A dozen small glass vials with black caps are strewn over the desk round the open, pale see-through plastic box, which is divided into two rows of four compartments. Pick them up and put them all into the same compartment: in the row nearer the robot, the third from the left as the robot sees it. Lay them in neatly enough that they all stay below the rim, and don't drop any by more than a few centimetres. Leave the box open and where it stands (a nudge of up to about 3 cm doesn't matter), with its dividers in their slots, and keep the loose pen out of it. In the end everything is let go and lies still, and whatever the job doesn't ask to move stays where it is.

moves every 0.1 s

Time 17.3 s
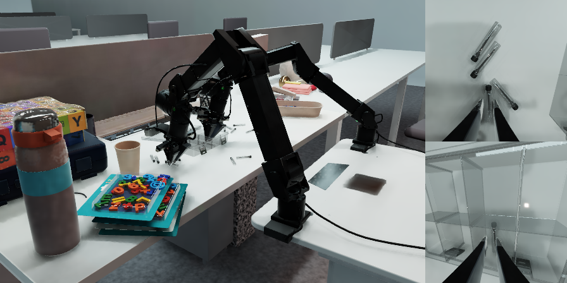C521 R497614545474596489562525575013 L469617505478597515556500583015

hold
L500500501500500500491
L500500501500500500491
hold
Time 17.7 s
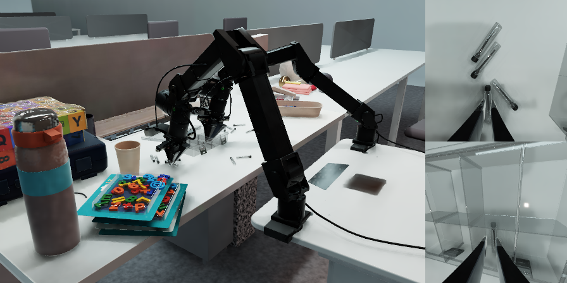C521 R498614545474596489562525575013 L469617506478596515555500583008

hold
hold
hold
R500486500
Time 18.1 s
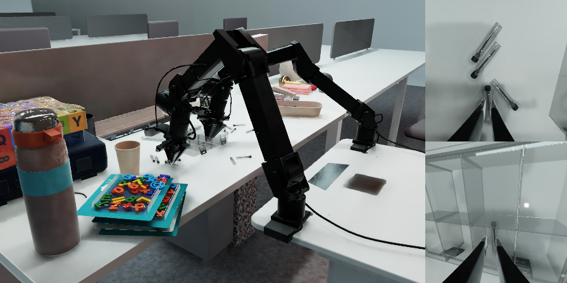C521 R498613545474596489562525575013 L469616506478596515555500583008

R500473500
R506471512501499501500 L500489500
R515480524 L501479500
R516489526501498499500 L501477500
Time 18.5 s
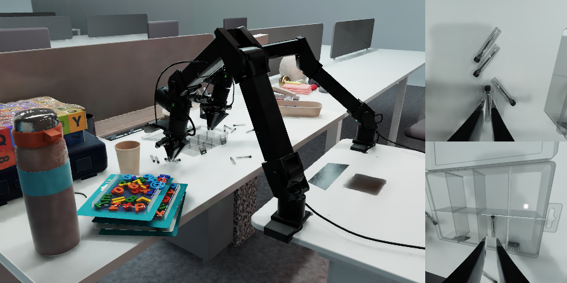C521 R500604550473596490561525575013 L469613506478597515555500583008

R516495530501496499500 L508478509
R518500529501494500500 L515480518501500499500
R518501531502493500500 L519480523501501498500
R515501533503492502506 L519484525501500497500
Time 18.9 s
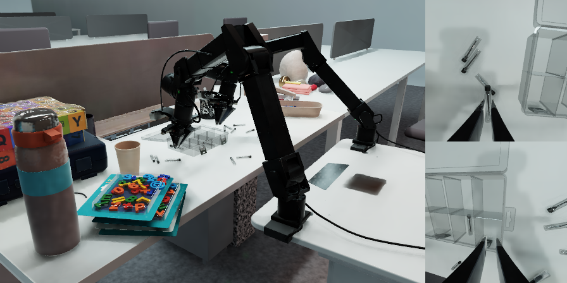C521 R507603562475596490558523578014 L473605513479596517556498583008

R516502533503491502506 L521490527500500496500
R516502530502490502500 L522494526500500496500
R515502531503488502500 L524495528501501495500
R516503532504486502500 L523496529501502494500
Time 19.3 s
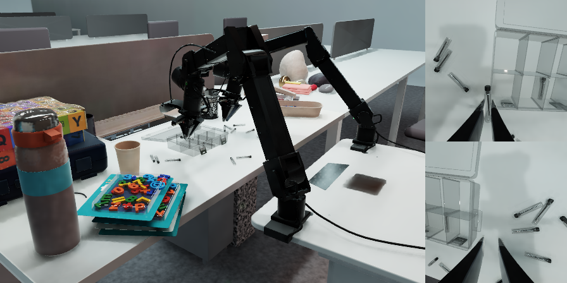C521 R514604574475596491548521585019 L481602525484597518557494582008

R512503524504488502500 L518498522501501494500
R511504523504486502500 L518499520501502493500
R512504524505483502500 L519498523502502492500
R513504526506481502500 L519499524503503491500
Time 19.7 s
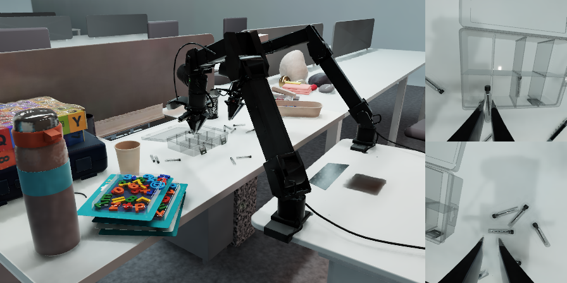C521 R520605584475597492533516593019 L487601534493597521558487580008

R513504525506481502500 L521499522503504490500
R510503520506480502500 L517500518503504490500
R509504517506480502500 L515500516503503490500
R507503515506481502500 L514500514503503490500
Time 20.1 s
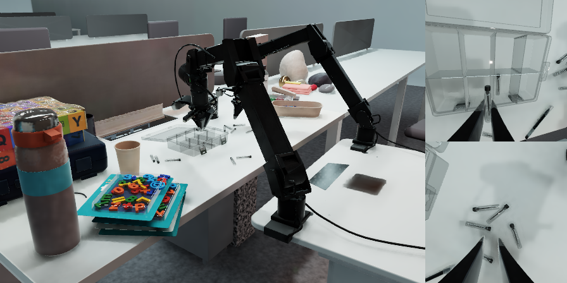C521 R524607592475597494511509599019 L493601542506596526559476577008

R506503514506481501500 L513500513503504490500
R505503512505483501500 L512500511503504491500
R506503512505485501500 L511500510503504492500
R504503508503490501500 L507499505502503495500
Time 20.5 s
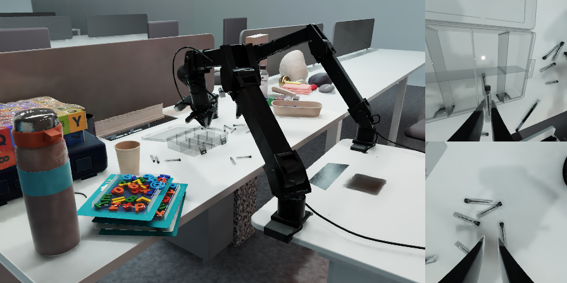C521 R526607596475597495493503600019 L496601546516594529559467574008

R503502506502492500500 L506500505502502496500
R502502506502493501500 L506500505501502497500
R503502507502494500500 L506500506501502496500
R504503507501495500500 L507500505501502497500
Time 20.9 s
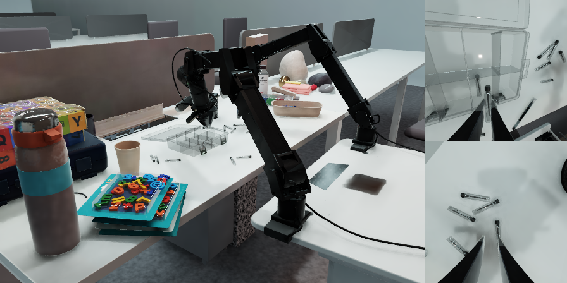C521 R527608598475597496485501599019 L497601548520593530558464573008

R504504507501496500500 L507501505501502498500
R504505507 L507501506
R502504505 L505501505
R500502502 L503500502
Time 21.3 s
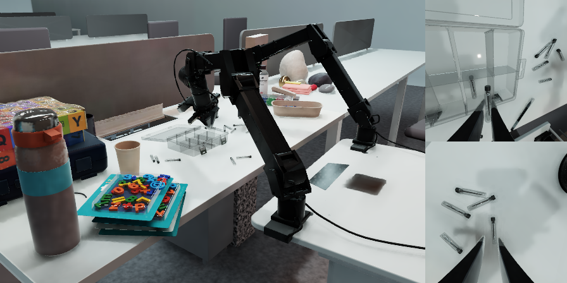C521 R528608600475597496483500599019 L499602550521593530559463572008

R500502501
R499502501
R499502500
R499502500
R500503500
R500502500
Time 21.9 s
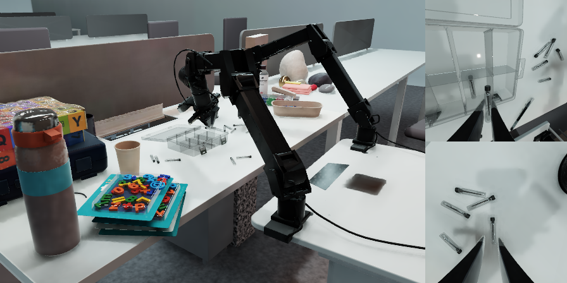C521 R528608600475597496483500598019 L499602550521593531559463571008

hold
hold
hold
hold
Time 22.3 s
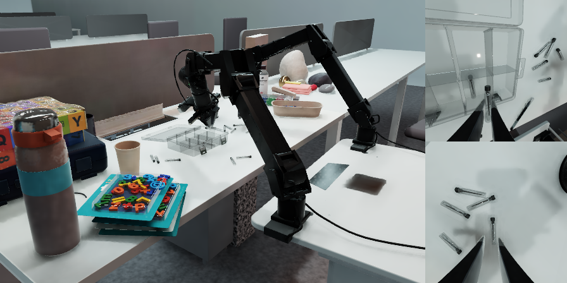C521 R528609600475597496483500598019 L499602550522593530559463571008

hold
R500507500 L501507500
R499513500 L501514501
R499517500 L501516503501500500500
R500516501 L500514504
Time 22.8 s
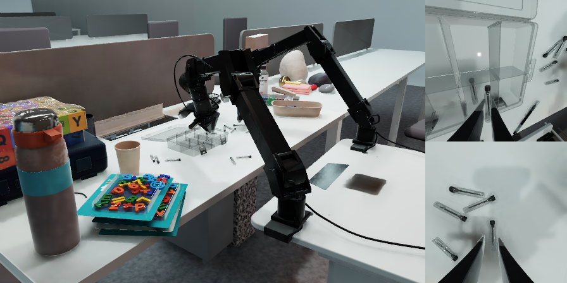C521 R528613600475597495482500598019 L500608549522593529559463572008

R500512501 L500512504
R500511501 L500509504
R500508500 L500506504
R500506500 L500504503
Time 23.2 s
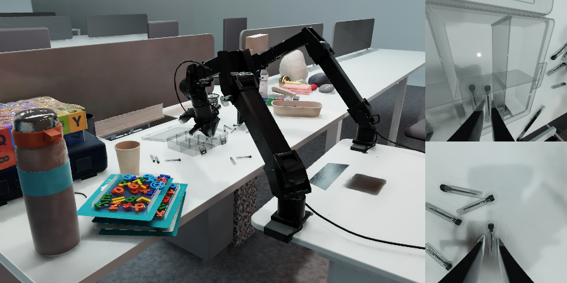C521 R528617601475597495483500598019 L500612549522593530559463572008

R500503500500499500495 L500501503501501500505
R500502499500499500495 L500500502501501500505
hold
hold
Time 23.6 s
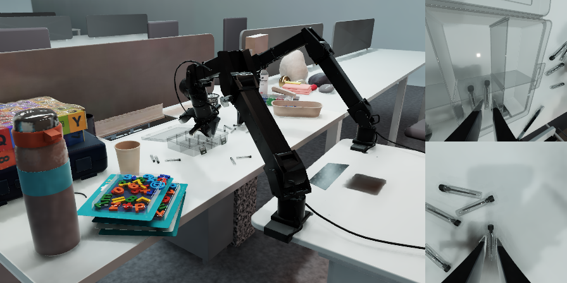C521 R528617601475597495482500598014 L500612550523593530559462571012

hold
hold
R501501500500500500492
R501500500500500500492
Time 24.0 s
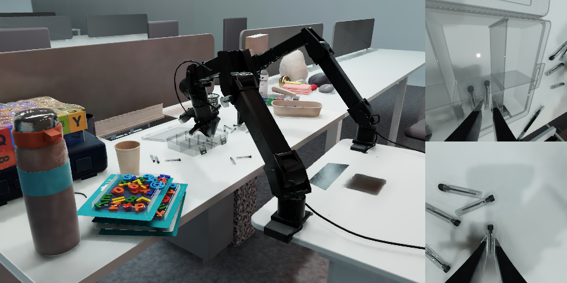C521 R528617601475597495482500598009 L500612550523593531559462571012

hold
hold
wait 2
L500487500
L500473500
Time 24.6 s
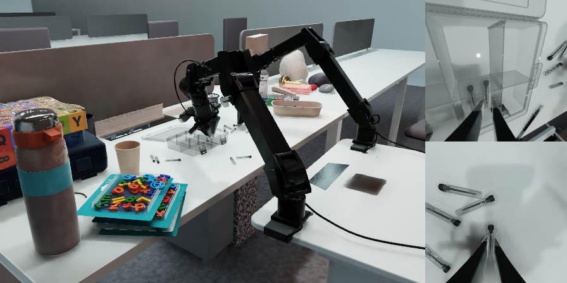C521 R528617601475597495482500598008 L500609550522592531559462571012

R500488499 L492470488499499500500
R500476498 L485477476498498500500
R498476499 L485485478
R491479488501502501500 L482490479499497502505
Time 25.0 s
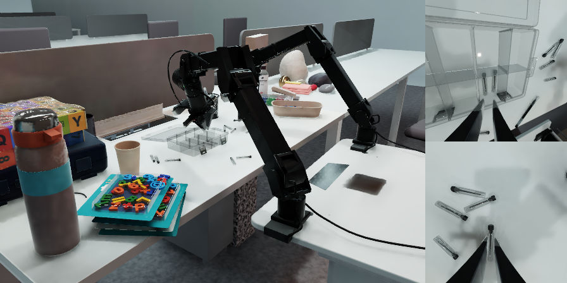C521 R528611600475597495482500598008 L495603544522593530558463573013

R486483475500503501500 L482496476497496502505
R482481470500504501500 L480498475497496503500
R480482471500506501500 L478498476497494504500
R481487473500508500500 L480498479497493504500
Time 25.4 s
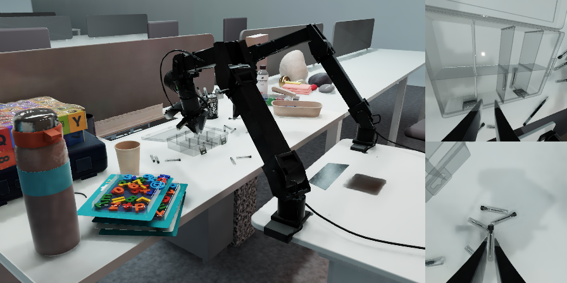C521 R521606588474596494485502599008 L489603535519594527554467577016

R481490470500509500500 L482498481496493504500
R487495480501507500500 L488498487497495503500
R487498481500509499500 L489499487497493503500
R484498478500511499500 L487499485496491504500
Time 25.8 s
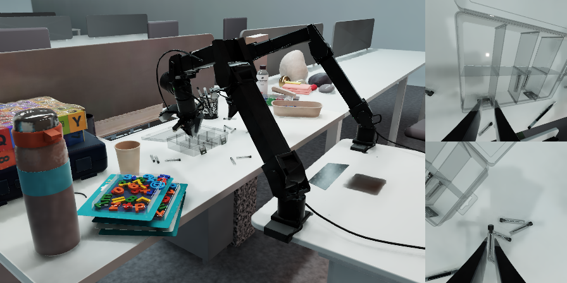C521 R516604579474597496493503600008 L485604530514596524550472582016

R481497472500512500500 L484498483495489505500
R480497467499514500500 L483499483494487506505
R479498470499518500500 L483500482493485507505
R485500481499514500500 L487499487495488506500
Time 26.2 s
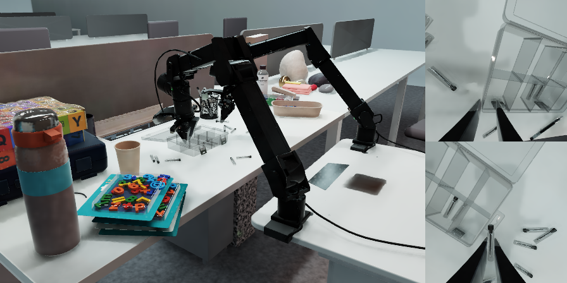C521 R509603566474596497508505600008 L480605524506598518539481590021

R487500482499516500500 L488498487495486506500
R486499481499519501500 L487499486495484508500
R485499479498521501500 L485499484494481509500
R485500478497521501500 L485499486494481510500
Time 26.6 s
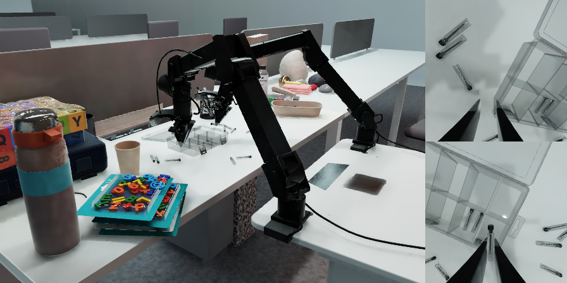C521 R504603557473596499528508596008 L476606520495599512523490597021

R488500485498522501500 L487499487495482510500
R489500488498522501500 L488499488495482510500
R490500489499520502500 L489498489496484510500
R491501491499517502500 L490498491497485509500
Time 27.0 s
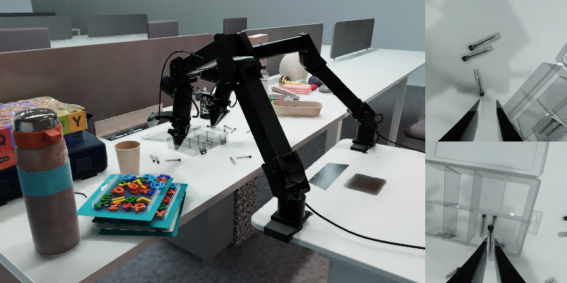C521 R501603551473596502549512586008 L472608516484599504504497600021

R494500496500512501500 L493497493498490507500
R494499497500509501500 L493497494498492506500
R494500498501508501500 L493497493498493505500
R494501496501508501500 L493497493499493505500
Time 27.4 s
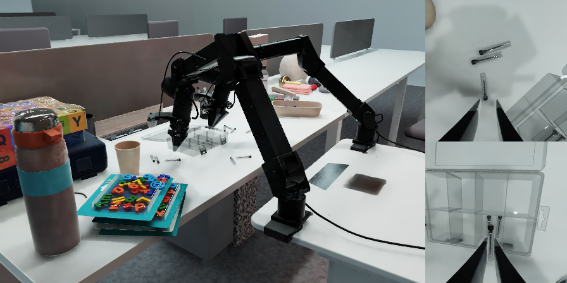C521 R500603549473596503558514580008 L471608514479598500496499600021

R494501495501506501500 L494498493499495504500
R495501496501505501500 L493498493499496504500
R494501496501504501500 L493499493499497504500
R495501498502503501500 L493498494499497504500
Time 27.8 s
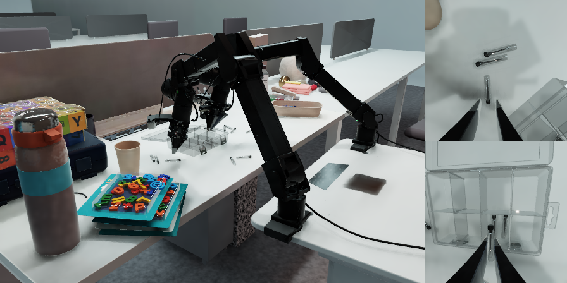C521 R498604546472596503561515578008 L470609513477597499493499600021

R497500501502502501500 L495496496499498503500
R498499503502502501500 L496495497500498503500
R498499503502502501500 L497495497
R498499503502502501500 L497495497
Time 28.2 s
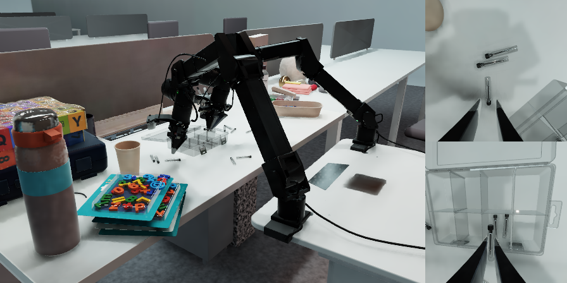C521 R498604546473596504562515577008 L469609512476597499492499600021

R497499503 L496496497
R497499502 L497497497
R498499501 L498498498
hold
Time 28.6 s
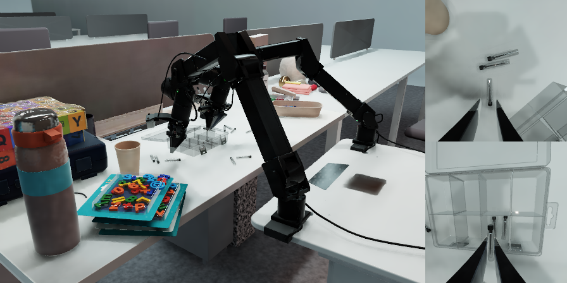C521 R498604547472596505563514577008 L469608512475597499491499600021

hold
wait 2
R499507500 L500506500
R499514500 L500513500
R500518500 L499516500
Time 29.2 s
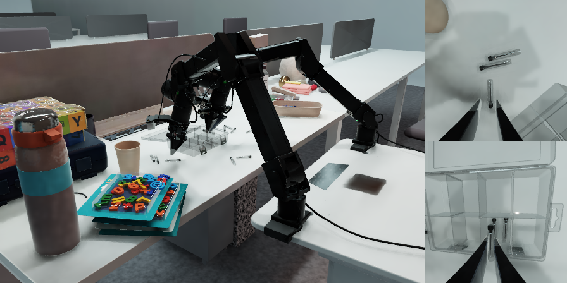C521 R498607546472596505563514577008 L469610511474597499491499600021

R500517501 L498517501
R499514501 L499517500
R499512501 L500516500
R500509501 L500512501
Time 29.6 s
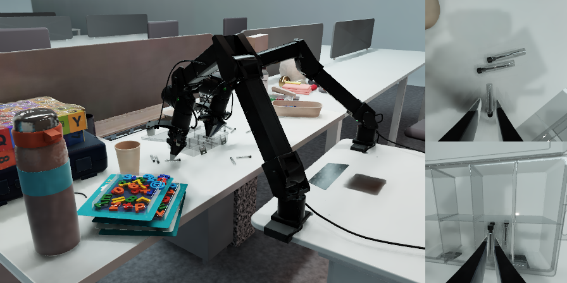C521 R498612546472596505563514577008 L468614511474597499491499600021

R500507501 L500509501
R500504501500500500506 L500506500499500499493
R500502501500501500506 L500505500499500499493
R501501501 L501505500499500499495
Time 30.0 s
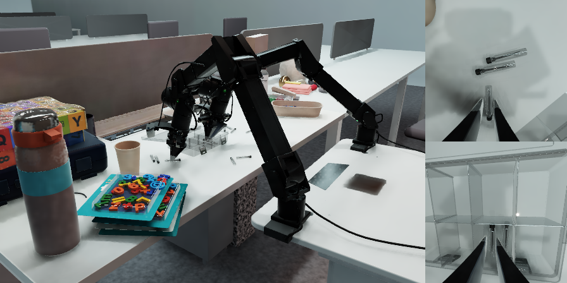C521 R497613546471596506563514576013 L468615512474597499491499600015

R501501501 L501504500
R501501501 L501504500
L500503500
L500501501500500500492
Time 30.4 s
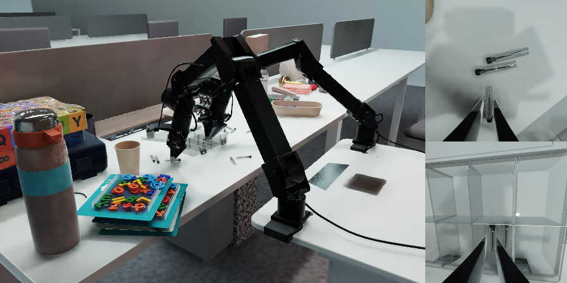C521 R497613546471596506563514576013 L468616511475597498491499600012

L500500501500500500492
hold
hold
hold
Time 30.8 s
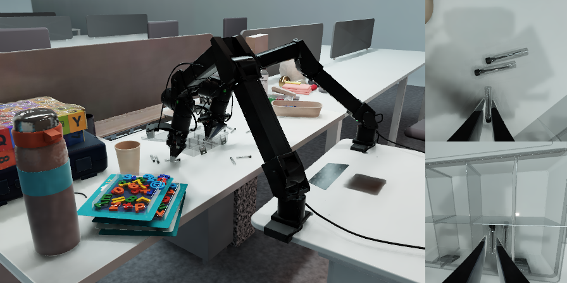C521 R498613546471596506563514576013 L468616512475597498491499600008

hold
R501487500
R501473500
R506470513 L501489500
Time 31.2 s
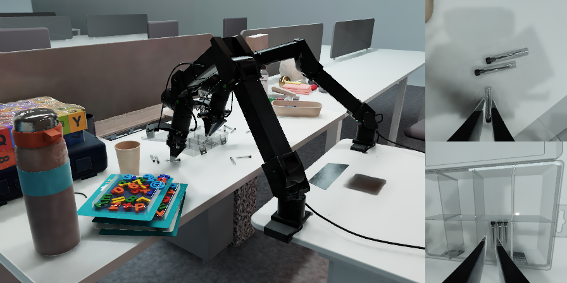C521 R498608547471596506563514576013 L468616511475597498491500600008

R513476525501500499500 L501479500
R514484526 L501477500
R514490527500500499500 L509477510501502500500
R514495527500500499500 L517478519500503499500
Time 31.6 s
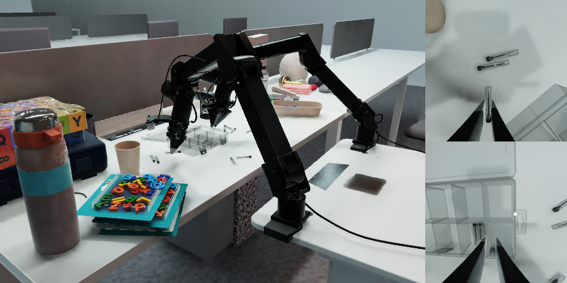C521 R503604558474596508565512575013 L470608514475597499491499600009

R513497529500501500500 L521480524500504499500
R511497529501502501506 L523488524500506499500
R510497526501502501506 L525493524500507498500
R508497522501502501500 L522494524501507498500
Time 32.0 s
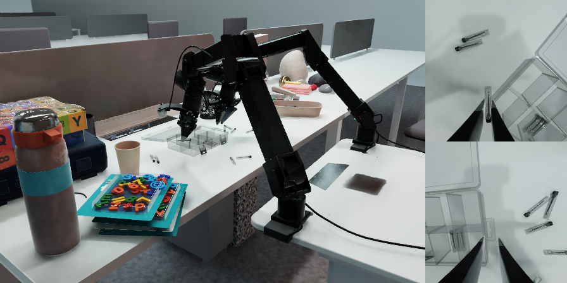C521 R508605569476597510569510572019 L478603524475597501500498600009

R509497523501503500500 L524495526502510497500
R510498525501504500500 L525497528502514497500
R507497517501503500500 L517499519501510498500
R506498516502504500500 L516499517502513498500
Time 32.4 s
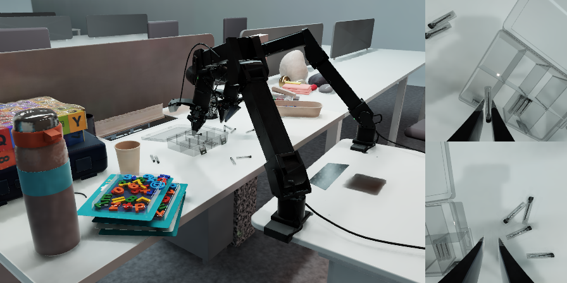C521 R512606577478597512573508568019 L486602533478597506513496599009

R506498516502505500500 L517499518502516498500
R508499519502507499500 L517499522504520498500
R508498520503508499500 L518499523504521498500
R507499517503508499500 L515500519505521499500
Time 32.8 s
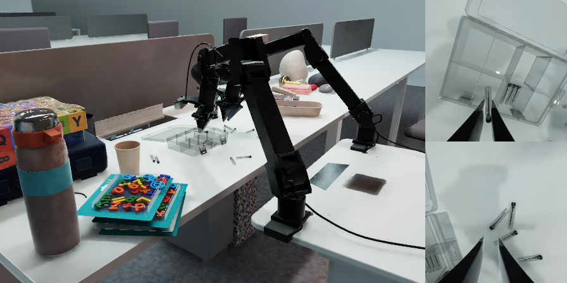C521 R515607584481597517578505562019 L491602539482597514534493594009

R506500513502507498500 L513500517505521500500
R506501512502507498500 L512499515505520500500
R506502511502506498500 L510495515506518500500
R504501506501504499500 L506495510504512500500
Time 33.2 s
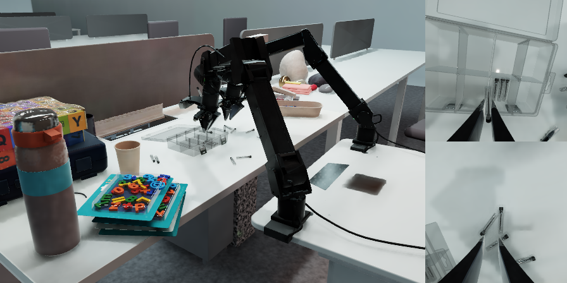C521 R517607588484597520583502556019 L495603544486597521553489584009

R504501506501503499500 L506495509504509500500
R504501506 L507496509504509501500
R504502507501503499500 L507496510504509501500
R504502507 L507497509503507500500
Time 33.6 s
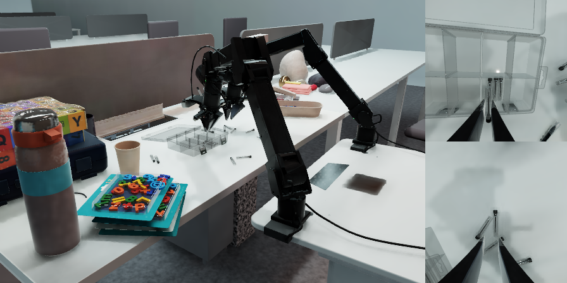C521 R518608590486597522585501553019 L497603546488596524560488579009

R503503506 L506497509503505500500
R503503506501501499500 L506498510503504500500
R501502504 L505499508502503500500
R500501502 L503499505502502499500
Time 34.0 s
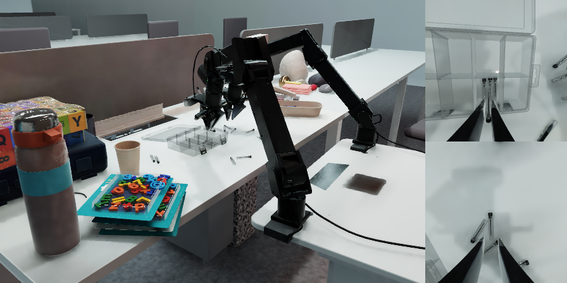C521 R519609592487597522585500552019 L498603548488596526562487577009

L502499503
L502499503
L501499502
L501499502
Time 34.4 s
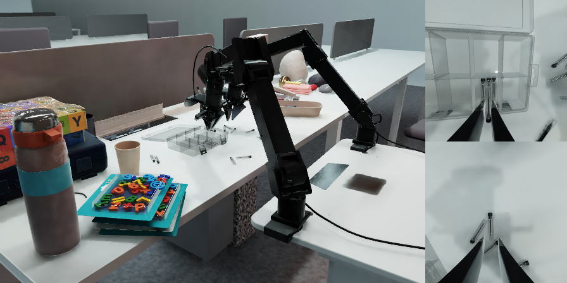C521 R519609592487597522585500552019 L498603548489596526563486577009

L501499502
L500498501
hold
hold
